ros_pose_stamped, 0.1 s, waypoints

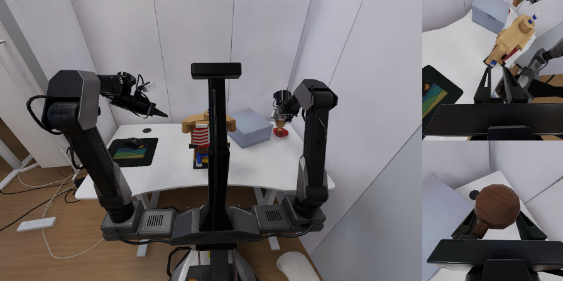R 491 -399 172, 71 -38 -60, -47 -88 1, 69. L 288 205 309, 38 -71 -59, -71 -63 31, 23. Camera -367 25 673, 79 -2 -61, -3 -100 0
right_pose: {position: {x: 0.4911, y: -0.3986, z: 0.1720}, orientation: {x: 0.868, y: -0.213, z: 0.434, w: 0.114}}
right_gripper: {position: 0.0690}
left_pose: {position: {x: 0.2885, y: 0.2047, z: 0.3092}, orientation: {x: 0.840, y: -0.300, z: 0.333, w: 0.305}}
left_gripper: {position: 0.0230}

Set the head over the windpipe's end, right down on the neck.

right_pose: {position: {x: 0.5037, y: -0.3558, z: 0.2201}, orientation: {x: 0.871, y: -0.174, z: 0.450, w: 0.090}}
right_gripper: {position: 0.0539}
left_pose: {position: {x: 0.2744, y: 0.2601, z: 0.2865}, orientation: {x: 0.886, y: -0.179, z: 0.354, w: 0.238}}
left_gripper: {position: 0.0245}
